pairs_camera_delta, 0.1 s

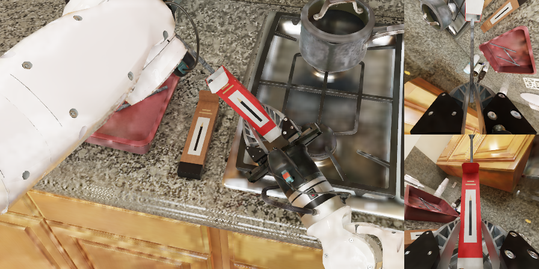R 96 -33 894, -49 -78 38, 75 -60 -28, 37. L -76 -178 734, -2 -30 95, -72 66 19, 7. Camera 839, -7 -60 -79

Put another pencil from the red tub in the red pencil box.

R: position x=+0 y=+0 z=+0 rotation rx=-0.2 ry=+0.0 rz=+0.0 grip=-13 | L: position x=+2 y=+1 z=+1 rotation rx=+0.1 ry=+0.0 rz=+0.1 grip=-7
